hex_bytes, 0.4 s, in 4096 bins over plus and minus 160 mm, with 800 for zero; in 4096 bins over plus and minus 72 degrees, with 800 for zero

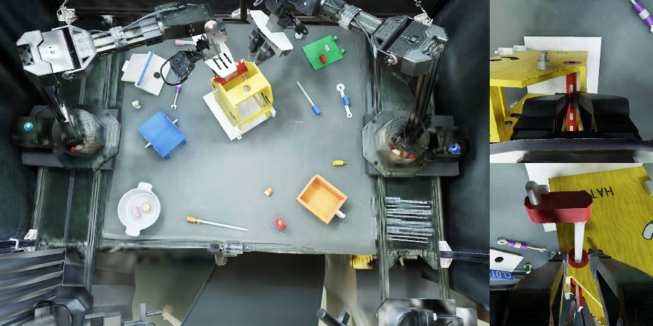R 31 915 473, -36 85 -39, 54 -15 -83, 17. L -55 885 419, 6 99 -13, -54 14 83, 3. Camera 1064, 1 98 19, 100 -1 0

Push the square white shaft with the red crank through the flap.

7EA7C06E18328097E3FFF800800800800800800FFF
